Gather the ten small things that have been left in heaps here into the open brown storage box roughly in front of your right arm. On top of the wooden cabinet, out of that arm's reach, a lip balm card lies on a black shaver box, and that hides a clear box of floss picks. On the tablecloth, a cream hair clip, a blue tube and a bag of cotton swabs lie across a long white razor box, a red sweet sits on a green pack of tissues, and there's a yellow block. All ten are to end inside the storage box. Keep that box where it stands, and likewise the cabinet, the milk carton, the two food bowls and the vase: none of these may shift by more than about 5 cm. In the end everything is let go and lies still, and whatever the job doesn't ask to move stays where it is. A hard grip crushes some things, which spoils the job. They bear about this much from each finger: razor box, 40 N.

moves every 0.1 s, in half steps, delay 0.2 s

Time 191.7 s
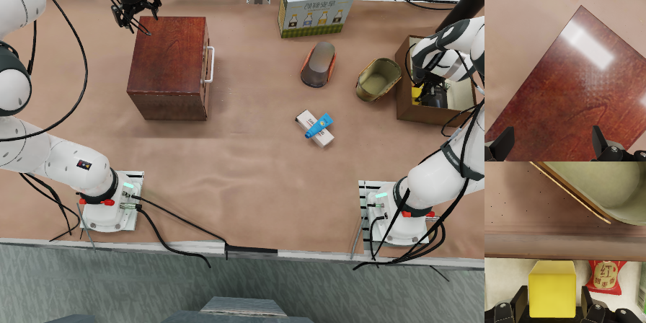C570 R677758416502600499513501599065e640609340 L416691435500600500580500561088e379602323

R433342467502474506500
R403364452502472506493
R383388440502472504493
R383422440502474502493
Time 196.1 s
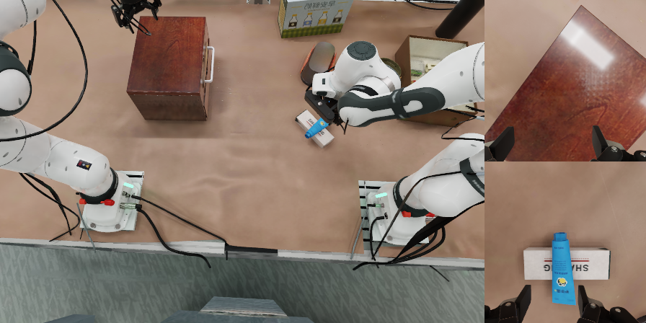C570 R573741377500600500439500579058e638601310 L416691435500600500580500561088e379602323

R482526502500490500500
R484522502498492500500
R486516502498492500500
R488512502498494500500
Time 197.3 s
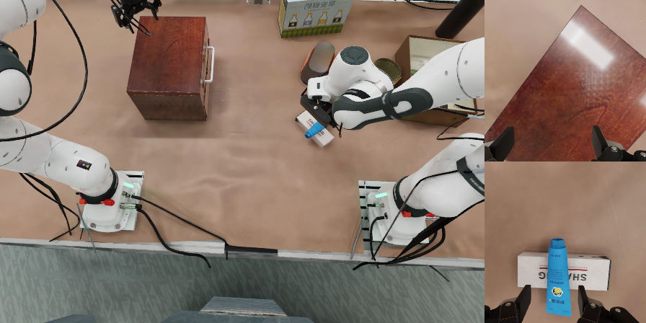C570 R570745377500600500435500576058e634602313 L416691435500600500580500561088e379602323

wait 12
R502518496
R504538496
R504556494
R506568496
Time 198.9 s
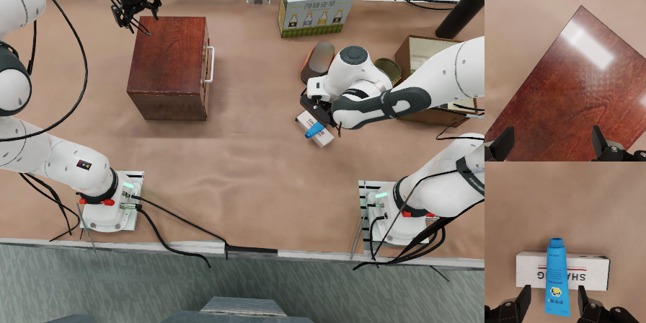C570 R570745377499600501435499576058e632602314 L416691435500600500580500561088e379602323

R504570498
R502566500
R500556500
R500546500
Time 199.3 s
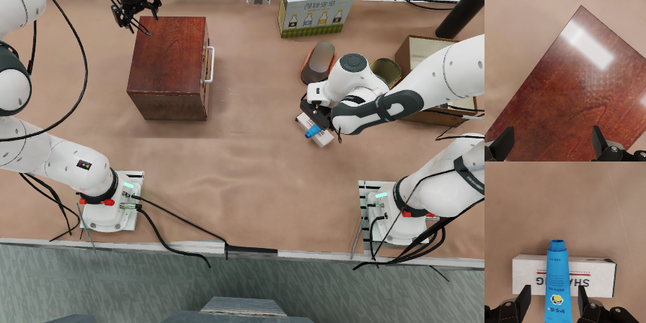C570 R571752376499600501435499576058e629603317 L416691435500600500580500561088e379602323

R498540500
R498534502
R496532502
R496534504
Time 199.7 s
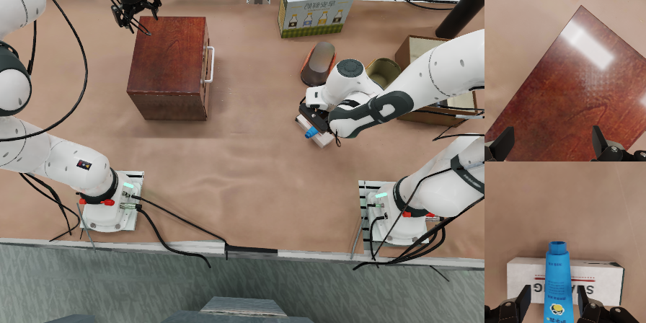C570 R571757376499600501435499576058e625604321 L416691435500600500580500561088e379602323

R496530504
R496526504
R496522504
R496518504
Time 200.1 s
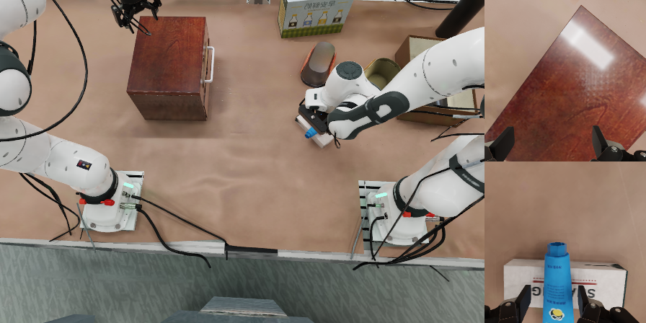C570 R571759376499600501435499576058e623604322 L416691435500600500580500561088e379602323

R496514504
R496510502
R498506502
hold
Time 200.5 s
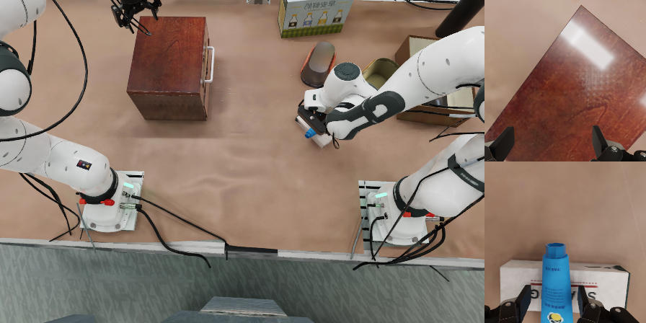C570 R571761377500600500435500576058e621605324 L416691435500600500580500561088e379602323

hold
R500496498
R500496498
R500496498
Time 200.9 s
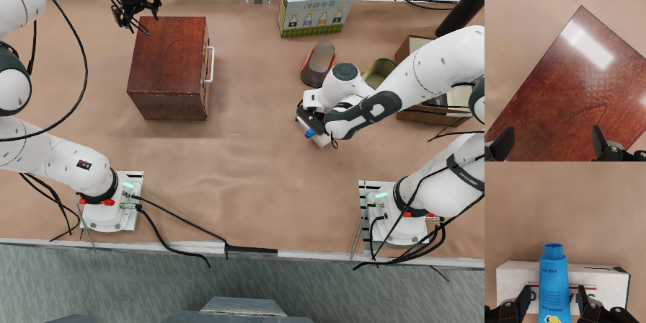C570 R570761377500600500435500576058e620605325 L416691435500600500580500561088e379602323

R500496498
R500496498
R500496498
R500496498
R500496498
R500496498
R500496498
R500496498
R500496498
R502496498
R502498496
R502498496
R504500496
R504500496
R504500496
R504500496500500500460
R502500496500500500460
R502500498500500500460
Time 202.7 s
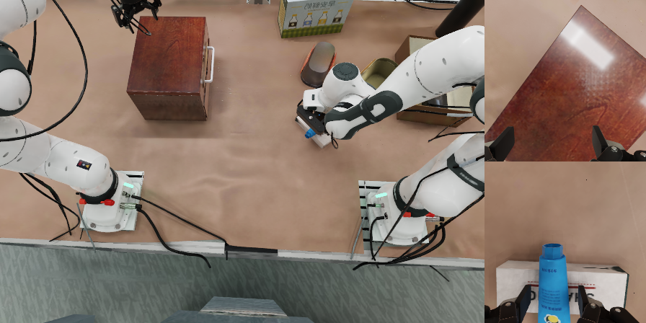C570 R571761377500600500435500576049e621605324 L416691435500600500580500561088e379602323

R500500500500500500460
R500500500500500500464
R498500500500500500464
R498500502500500500464
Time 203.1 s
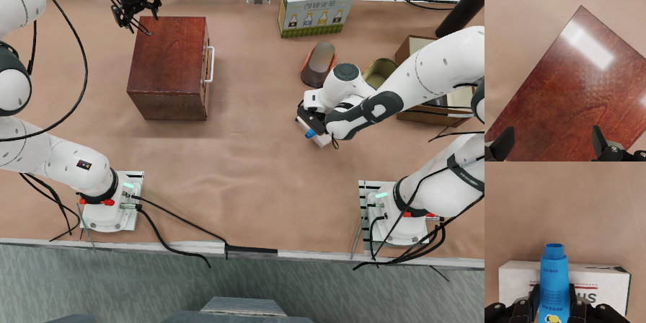C570 R571761377500600500435500576036e621605324 L416691435500600500580500561088e379602323

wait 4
R502468504500506500490
R504438504500512500490
R524402518500526500490
R545374531500538500490
R573372551500546500490
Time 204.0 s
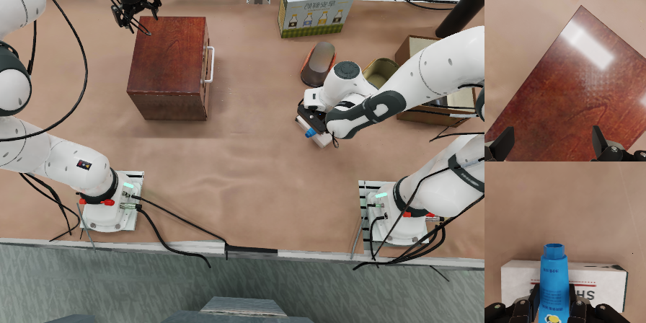C570 R571757377500600500438500578036e626604320 L416691435500600500580500561088e379602323

R597380566502550498490
R603408570502546498490
R601434570504542494490
R593452566502538494490
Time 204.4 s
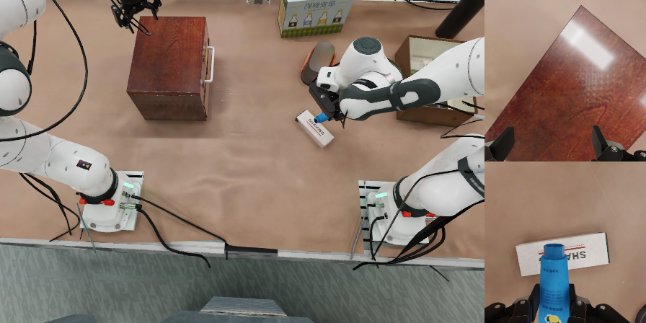C570 R581739384497600499457500590036e639601310 L416691435500600500580500561088e379602323

R569472551502528492490
R567476553502526492490
R573474557502528490490
R585470562502532490490
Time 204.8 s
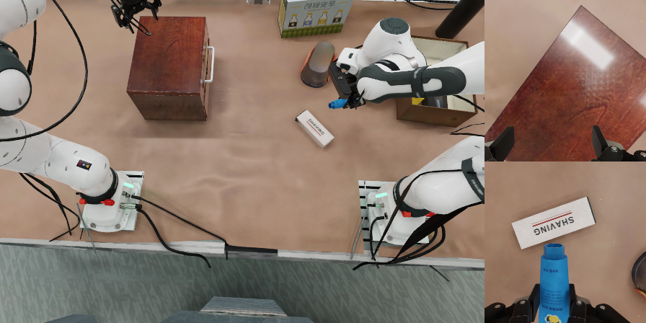C570 R591733390496600499471500596036e644601305 L416691435500600500580500561088e379602323

R573472555502526492490
R577472557502526492490
R581474557502528492490
R591472562502532492490
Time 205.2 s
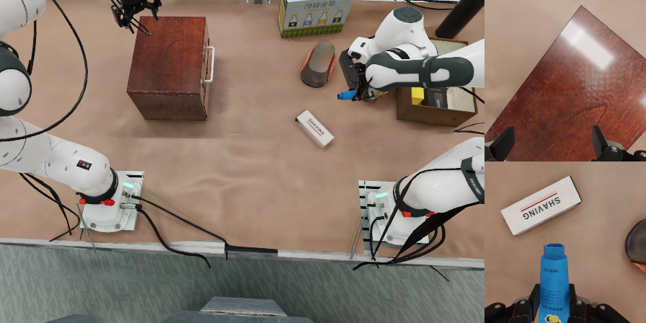C570 R601729397496600499484500599036e645601305 L416691435500600500580500561088e379602323

R577478553502526490490
R581478555500526490490
R583480559500528490490
R593480566500532490490
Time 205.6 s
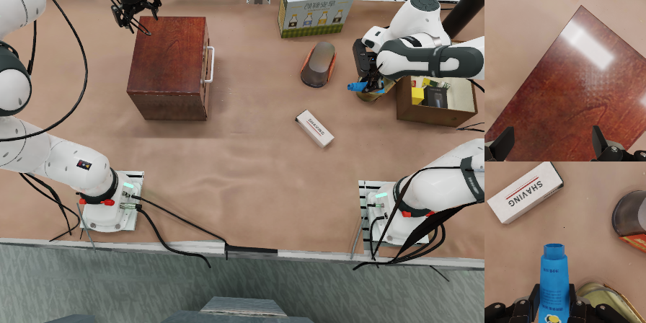C570 R609727403496600500495500600036e646601305 L416691435500600500580500561088e379602323

R579486557500528490490
R583492561498528488490
R587496562498530488490
R597496570496532488490
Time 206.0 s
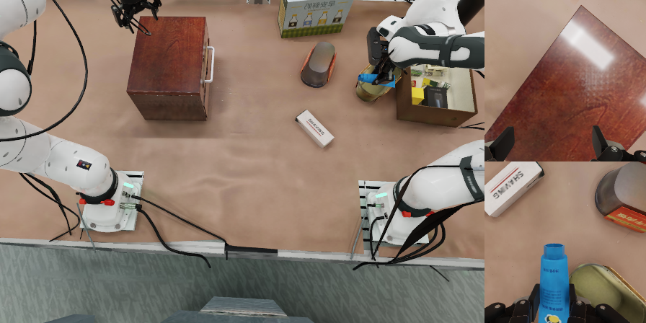C570 R618723409494600501507499600036e647601305 L416691435500600500580500561088e379602323

R583500563496526488490
R585500564496528488490
R587502566496530488490
R593500570494534488490
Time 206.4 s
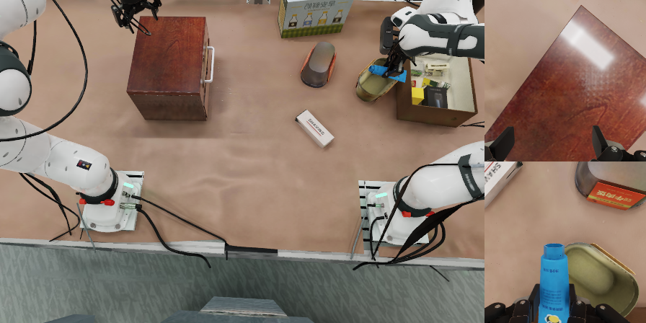C570 R628721415495600502519499598036e646601308 L416691435500600500580500561088e379602323

R579502559494528490490
R581504563494530490490
R583506565494532492490
R591506570494534492490
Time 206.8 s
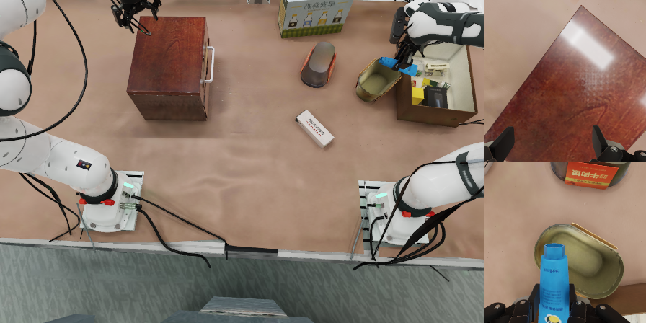C570 R638720422497600502531499595036e645602313 L416691435500600500580500561088e379602323

R579506559494528492490
R581508563494530492490
R583510565494532494490
R593512570494536494490
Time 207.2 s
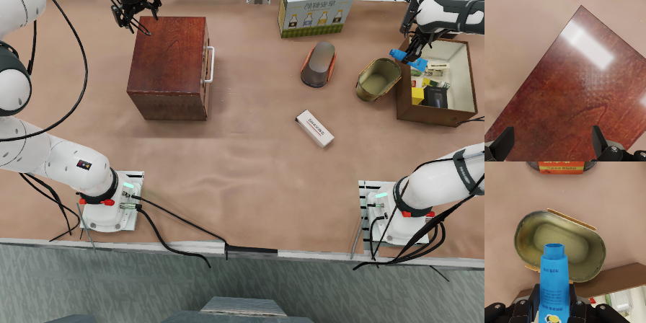C570 R648719428497600502542499591036e643602319 L416691435500600500580500561088e379602323

R581512559494528492490
R583518561494528492490
R585520562494530492490
R593522568494534494490
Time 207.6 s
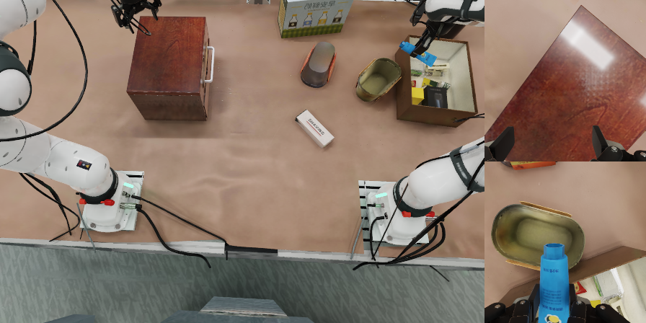C570 R657719435497600503553499584036e642604326 L416691435500600500580500561088e379602323

R581522557494528492490
R583530559492530492490
R583538561492532492490
R591544566492534494490
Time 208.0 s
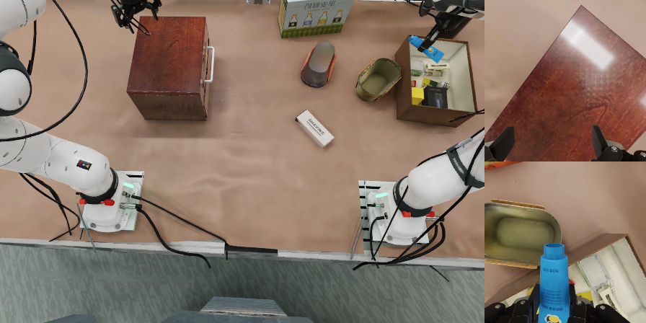C570 R666720442497600503564500577036e641606334 L416691435500600500580500561088e379602323

R581538555492528492490
R577554551492528492490
R571570549494532494490
R571582549494534494490
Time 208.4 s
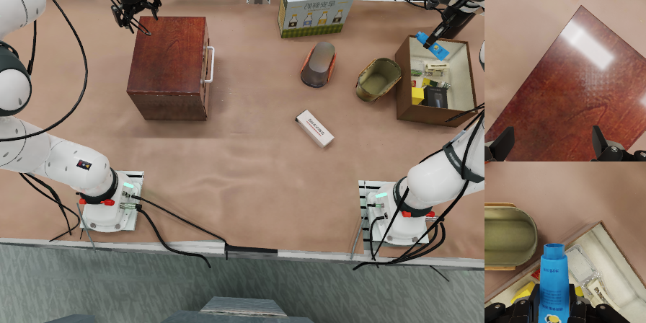C570 R675724448497600502573500568036e640610343 L416691435500600500580500561088e379602323

R563570541494528492490
R551582535496522492490
R537592529496518492490
R528600525498518494490
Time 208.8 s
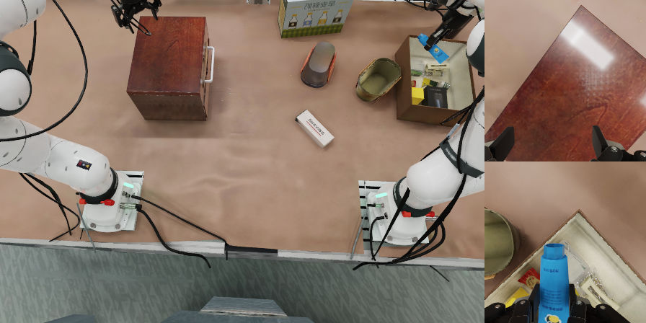C570 R681732451497600501581502559036e639615351 L416691435500600500580500561088e379602323

R526588522498514494490
R526582518498510494490
R526574516498508494490
R524566516498506494490
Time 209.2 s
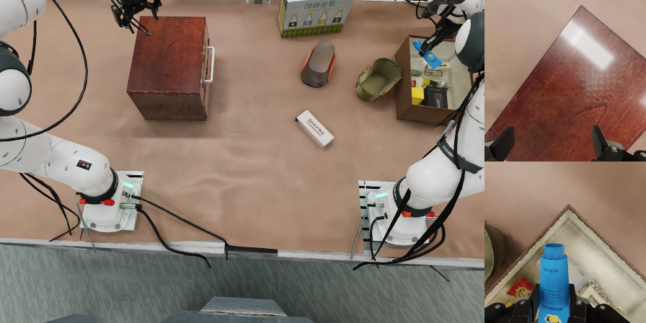C570 R681743452498600501583502555036e638619357 L416691435500600500580500561088e379602323

R524562514498506494490
R524556514498506496490
R524550514498504496490
R524546514
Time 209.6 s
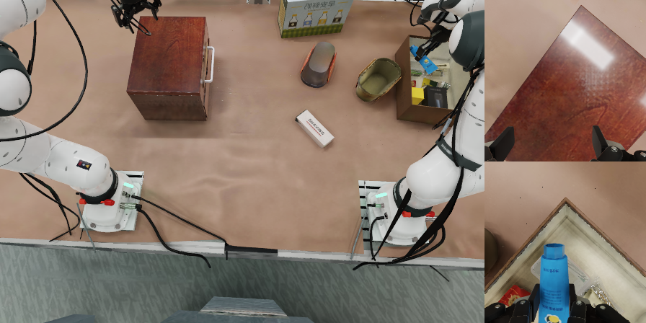C570 R681750452498600500584501554036e638622360 L416691435500600500580500561088e379602323

R524538516
R522538512
R520538508
R520538506
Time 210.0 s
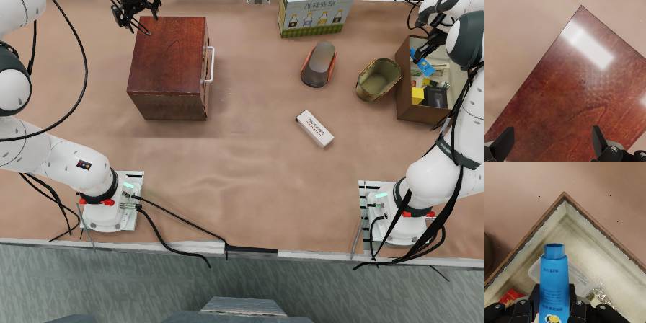C570 R681753452498600500585502553036e638624362 L416691435500600500580500561088e379602323

R520534506
R522532506
R522528506
R522526506
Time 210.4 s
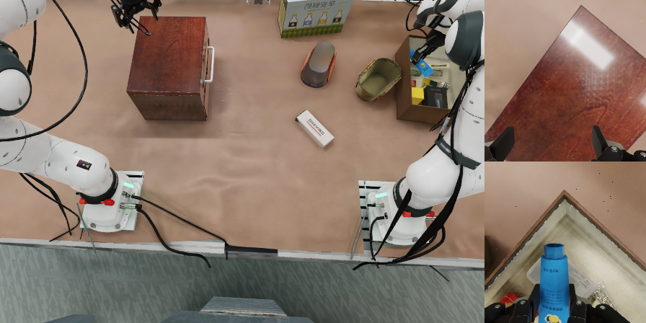C570 R681754452498600500585502553036e638624362 L416691435500600500580500561088e379602323

R522526506
R520526506
R518524506
R514516506
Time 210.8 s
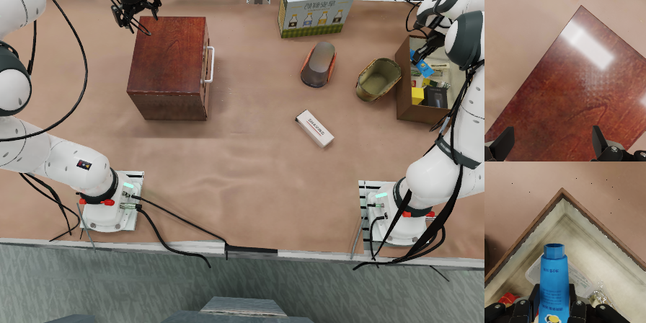C570 R682755452499600500585501553036e638625363 L416691435500600500580500561088e379602323

R508508508
R502500506
R500494504
R498494500
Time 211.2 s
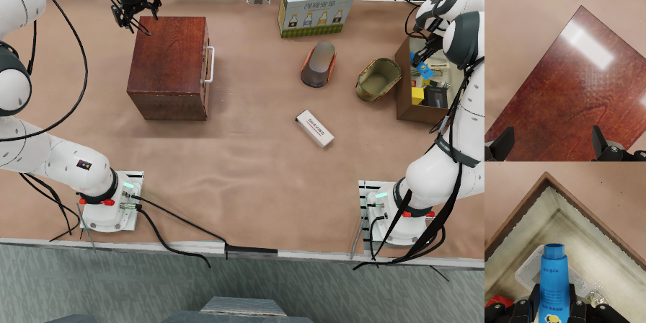C570 R684758453500600499585500552036e639627365 L416691435500600500580500561088e379602323

R498494498
R498496494
R498496494
R498498494
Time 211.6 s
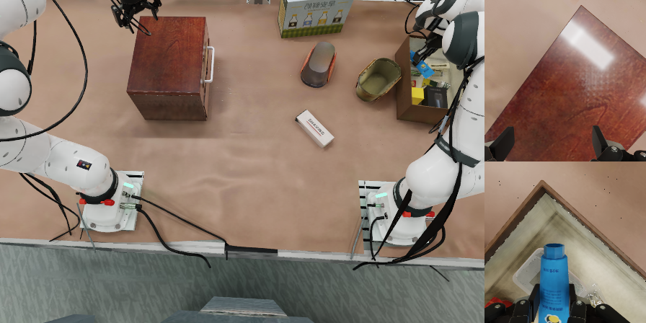C570 R684758454500600500585500553036e639627365 L416691435500600500580500561088e379602323

R498498494
R498498494
R498498494
R498498494
R498496494
R500496496
R500496496
R500496496
R500496496
R500496496500500500514
R500498496500500500513
R500498496500500500513
R502500496500500498510
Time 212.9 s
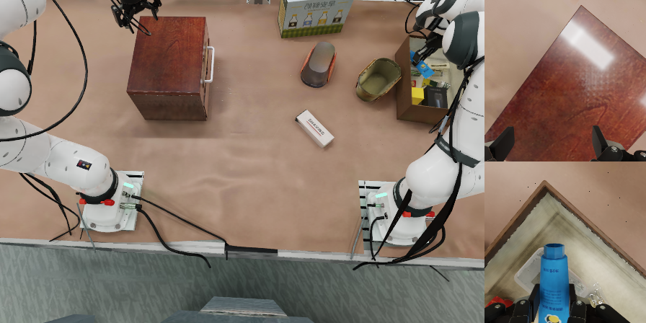C570 R684758454500600500585501553039e639627365 L416691435500600500580500561088e379602323

R502502496
hold
hold
hold
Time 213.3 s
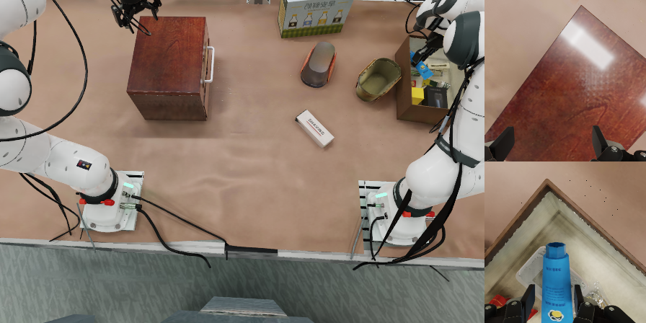C570 R684757453499600499585501553049e639626364 L416691435500600500580500561088e379602323

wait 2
R500500504
R500468504
R498434502
R484392492
R466360479500500504500
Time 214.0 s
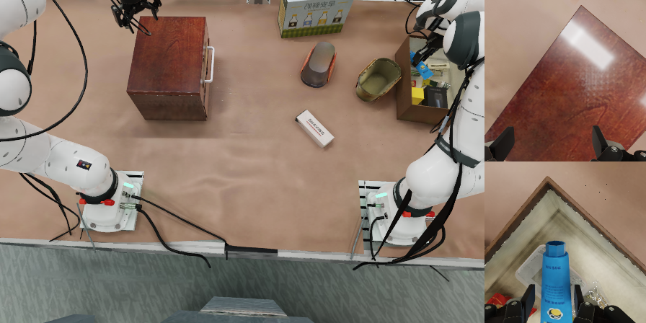C570 R685755453501600500584499554049e639624362 L416691435500600500580500561088e379602323

R435356457
R411366438
R401402428498500504539
R401434426498500504539
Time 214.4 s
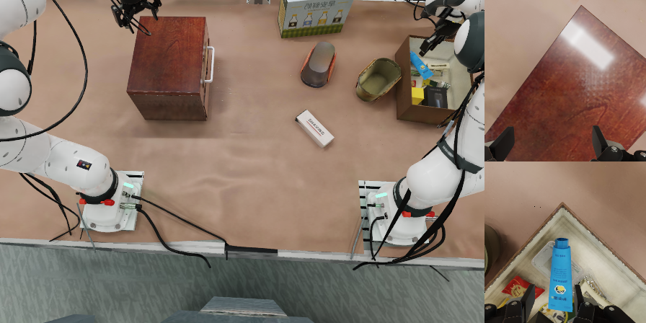C570 R680735451502600501584498555049e638616352 L416691435500600500580500561088e379602323

R407458430498500504539
R433474445498502504526
R439480447498502502513
R437482449
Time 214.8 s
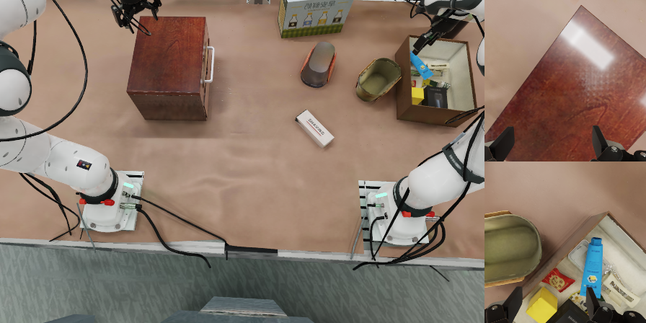C570 R665727442501600500583499556088e638608338 L416691435500600500580500561088e379602323

R427482445
R435484457
R431484455502500502500
R429486455
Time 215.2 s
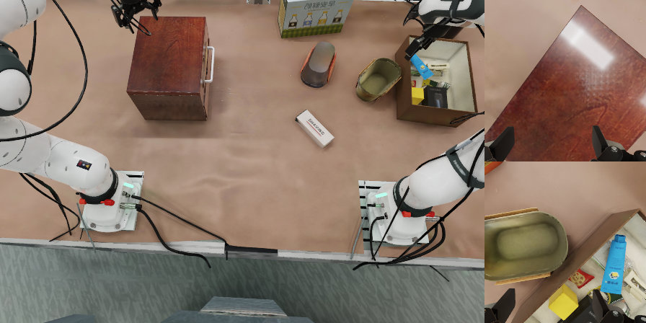C570 R656725434501600499583500556088e640605330 L416691435500600500580500561088e379602323

R423488451
R435488461
R433488459
R431490457
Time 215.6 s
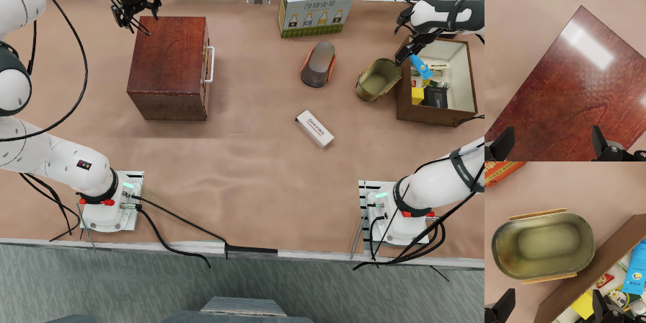C570 R646725427501600498582501558088e642603323 L416691435500600500580500561088e379602323

R425492453504502502500
R437492463
R435492461
R433492459504502500500
